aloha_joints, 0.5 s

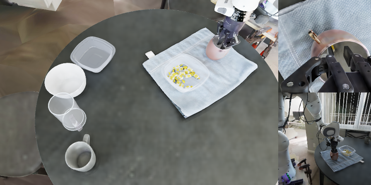R joints 12 11 -16 -142 8 153 14, 474 -44 81, 0 -1 -100, 40 91 -1, 26. Camera 1140 153 763, -30 -35 -89, -74 67 -1
[0.211, 0.198, -0.287, -2.485, 0.136, 2.673, 0.237, 0.29]

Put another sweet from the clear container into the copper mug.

[0.191, 0.223, -0.271, -2.451, 0.169, 2.666, 0.206, 0.29]
